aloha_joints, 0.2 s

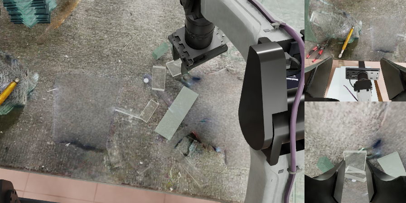R joints 21 124 96 -61 9 79, 380 -72 30, 8 -14 -99, -84 -54 1, 36. L joints 12 86 110 -88 4 10, 272 278 296, 43 1 -90, 1 -100 -1, 87. Camera 1 2 699, 38 -2 -93, 13 -99 8
[0.203, 1.502, 1.911, -1.539, 0.076, 0.173, 1.00, 0.372, 2.161, 1.683, -1.069, 0.165, 1.378, 0.41]

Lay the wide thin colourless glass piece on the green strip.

[0.203, 1.502, 1.911, -1.539, 0.076, 0.173, 1.00, 0.402, 1.979, 1.553, -1.091, 0.158, 1.211, 0.29]
